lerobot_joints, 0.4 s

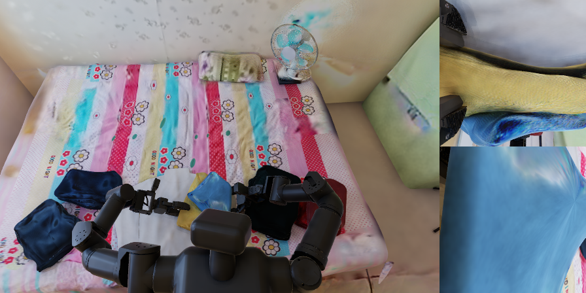R joints 88 -147 -40 -91 -66 -16 19, 395 1 27, -2 78 -63, 100 1 -1, 82. L joints -30 57 -40 -80 101 73 -26, 340 175 68, -2 -89 -45, 0 -45 89, 61. Camera -110 10 1296, 57 1 -82, 2 -100 1
{"right_j1.pos": 88.2, "right_j2.pos": -146.5, "right_j3.pos": -40.1, "right_j4.pos": -90.5, "right_j5.pos": -66.2, "right_j6.pos": -16.0, "right_j7.pos": 18.7, "right_grip.pos": 100, "left_j1.pos": -30.4, "left_j2.pos": 57.3, "left_j3.pos": -39.9, "left_j4.pos": -80.0, "left_j5.pos": 101.1, "left_j6.pos": 72.6, "left_j7.pos": -25.7, "left_grip.pos": 74}

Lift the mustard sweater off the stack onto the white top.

{"right_j1.pos": 90.2, "right_j2.pos": -147.4, "right_j3.pos": -40.7, "right_j4.pos": -88.3, "right_j5.pos": -65.6, "right_j6.pos": -17.4, "right_j7.pos": 18.8, "right_grip.pos": 100, "left_j1.pos": -32.3, "left_j2.pos": 57.2, "left_j3.pos": -44.2, "left_j4.pos": -79.0, "left_j5.pos": 99.6, "left_j6.pos": 69.9, "left_j7.pos": -28.8, "left_grip.pos": 28}
